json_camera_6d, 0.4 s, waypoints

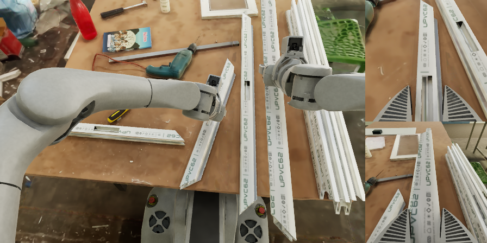R 287 -170 820, 12 -30 95, 99 7 -10, 59. L 112 -38 945, 21 4 98, 94 26 -22, 61. Camera 833, -6 -52 -85
{"right": {"position": [0.287, -0.170, 0.820], "rotation": [0.035, -0.953, -0.302, 0.993, 0.068, -0.100], "gripper": 0.059}, "left": {"position": [0.112, -0.038, 0.945], "rotation": [0.265, -0.964, -0.021, 0.940, 0.263, -0.216], "gripper": 0.061}}

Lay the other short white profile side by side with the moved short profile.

{"right": {"position": [0.288, -0.171, 0.820], "rotation": [0.036, -0.952, -0.303, 0.992, 0.070, -0.101], "gripper": 0.018}, "left": {"position": [0.113, -0.032, 0.952], "rotation": [0.265, -0.964, -0.019, 0.941, 0.263, -0.214], "gripper": 0.000}}
